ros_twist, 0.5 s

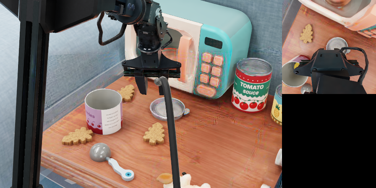R 378 102 57, 22 6 -97, 48 -88 5, 23. Camera -163 -275 495, 66 49 -57, 60 -80 0

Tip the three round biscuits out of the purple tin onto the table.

twist: {linear: {x: -0.062, y: 0.030, z: 0.054}, angular: {x: 0.26, y: -0.59, z: 0.00}}
gripper: {position: 0.024}
